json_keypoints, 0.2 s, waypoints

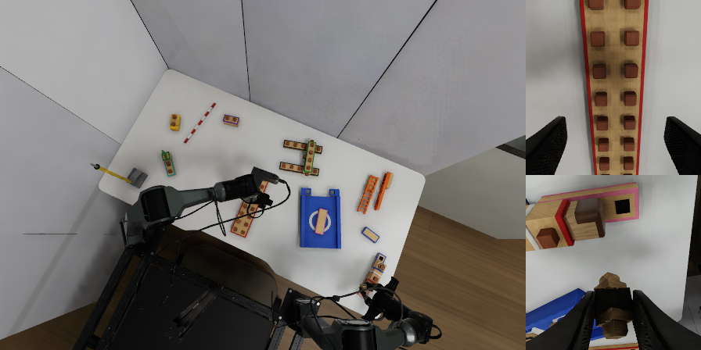R 153 -479 106, 14 39 -91, -96 29 -3, 28. L 280 11 85, 1 0 -100, 2 -100 0, 77. Camera 153 -96 1151, 20 10 -97, 42 -91 0
{"right": {"points": [136.7, -525.1, 215.2, 176.6, -485.7, 106.4, 130.3, -471.9, 105.2]}, "left": {"points": [279.0, 11.0, 205.4, 280.6, -37.1, 85.3, 278.8, 59.5, 85.4]}}

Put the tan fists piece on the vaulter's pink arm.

{"right": {"points": [69.6, -543.9, 232.8, 119.0, -522.2, 125.2, 106.8, -506.4, 124.6]}, "left": {"points": [280.0, 12.4, 205.6, 280.5, -37.5, 86.1, 279.3, 60.2, 85.2]}}
